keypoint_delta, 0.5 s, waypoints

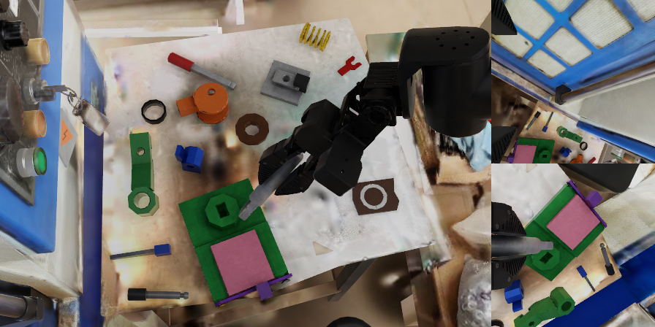R 45 904 328, -48 86 -17, -81 -37 45, 26. L -209 511 -73, -32 84 44, 81 0 59, 108. Camera 1039, 0 93 37, 100 0 0

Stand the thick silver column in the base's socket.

R414479467535514575572538533
